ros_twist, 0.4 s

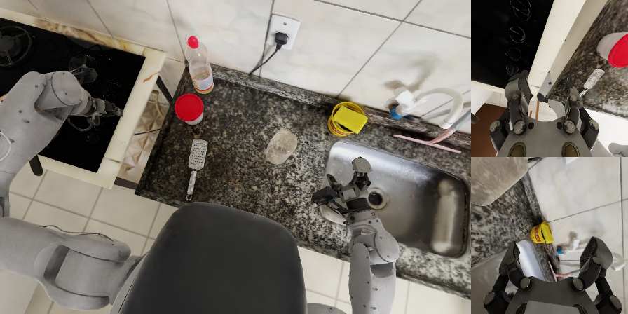R 427 -273 209, 87 45 -19, 34 -29 89, 121. L 374 491 187, 18 3 -98, 44 -89 6, 66. Camera 187 -3 943, 22 7 -97, 29 -96 0

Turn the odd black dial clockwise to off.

right_twist: {linear: {x: -0.013, y: 0.042, z: -0.002}, angular: {x: -0.47, y: -0.42, z: 0.37}}
right_gripper: {position: 0.121}
left_twist: {linear: {x: -0.037, y: 0.058, z: -0.025}, angular: {x: 0.04, y: 0.15, z: 0.49}}
left_gripper: {position: 0.059}
